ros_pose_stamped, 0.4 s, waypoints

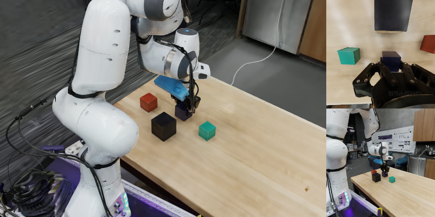R 476 -20 38, -1 0 -100, 28 96 0, 50. Camera -515 -486 969, 67 37 -64, 49 -87 0
pose: {position: {x: 0.4764, y: -0.0198, z: 0.0378}, orientation: {x: -0.142, y: -0.990, z: 0.001, w: 0.003}}
gripper: {position: 0.0496}

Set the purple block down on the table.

pose: {position: {x: 0.4807, y: -0.0151, z: 0.0278}, orientation: {x: -0.147, y: -0.989, z: -0.003, w: 0.001}}
gripper: {position: 0.0099}
